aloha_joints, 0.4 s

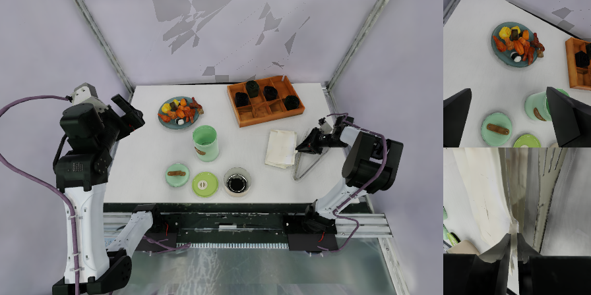R joints -23 103 58 -32 -40 6, 328 -316 43, 41 53 -74, -25 -72 -65, 8. L joints 4 50 76 -48 -6 -22, 258 328 368, 91 17 -37, 29 -90 32, 85. Camera -114 13 850, 49 3 -87, 1 -100 -3
[0.073, 0.867, 1.332, -0.839, -0.103, -0.376, 1.00, -0.402, 1.797, 1.012, -0.550, -0.700, 0.112, 0.10]

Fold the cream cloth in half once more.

[0.073, 0.867, 1.333, -0.839, -0.103, -0.376, 1.00, -0.420, 1.803, 0.965, -0.505, -0.778, 0.079, 0.00]
